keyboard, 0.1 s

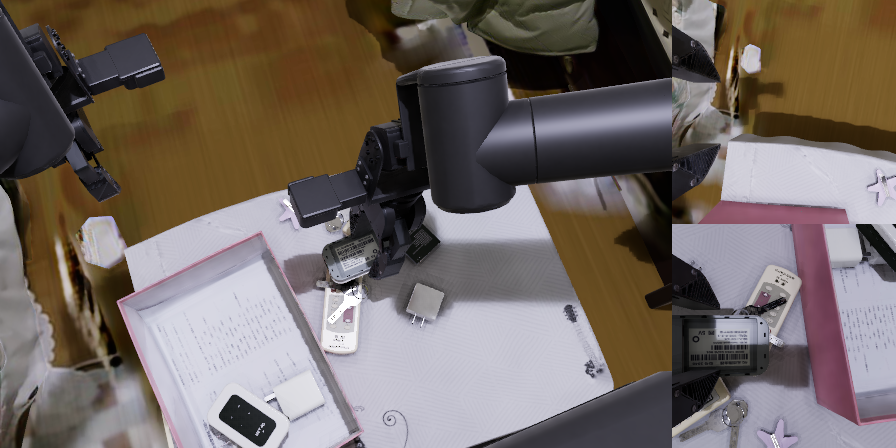R 42 830 226, -14 96 -22, -36 16 92, 56. L -295 752 306, 0 100 -1, 46 -1 -89, 58. Camera 905, 0 95 30, 100 0 0

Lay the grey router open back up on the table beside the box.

R> d6 f1 s4 e1 x18
